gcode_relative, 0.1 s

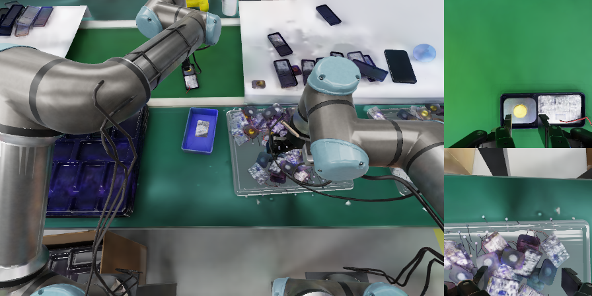R 360 -192 136, 0 0 -100, 0 100 0, 87. L 799 136 44, 0 -1 -100, -98 -22 0, 36. Camera 69 -7 756, 46 1 -89, -1 -100 -1

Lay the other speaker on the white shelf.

T1 G91 G1 X0.0 Y0.0 Z0.0 A0.0 B0.0 C0.0 S87.6
T2 G91 G1 X0.6 Y-0.4 Z-5.3 A0.0 B0.0 C-0.2 S30.9
